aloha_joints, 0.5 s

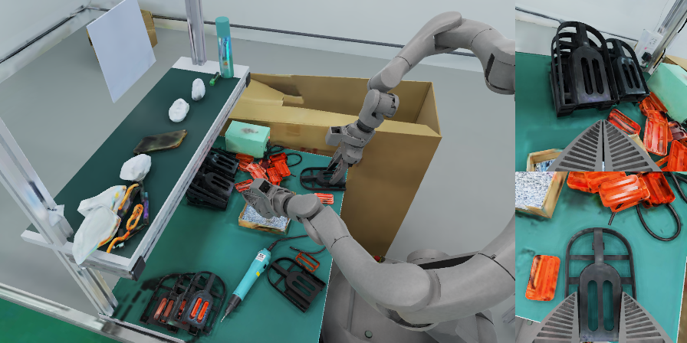R joints 32 -75 -106 -132 127 -36 -57, 415 -216 34, 28 4 -96, 25 -97 3, 55. L joints -7 43 88 -95 -97 3 25, 678 -20 63, 70 -47 -54, -33 -88 33, 0. Camera 426 727 983, 19 -67 -72, -96 -27 0
[-0.119, 0.758, 1.537, -1.659, -1.697, 0.054, 0.431, 0.00, 0.556, -1.309, -1.854, -2.299, 2.208, -0.625, -0.993, 0.46]

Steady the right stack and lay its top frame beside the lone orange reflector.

[-0.119, 0.758, 1.537, -1.661, -1.697, 0.053, 0.430, 0.00, 0.556, -1.309, -1.854, -2.299, 2.208, -0.625, -0.993, 0.60]
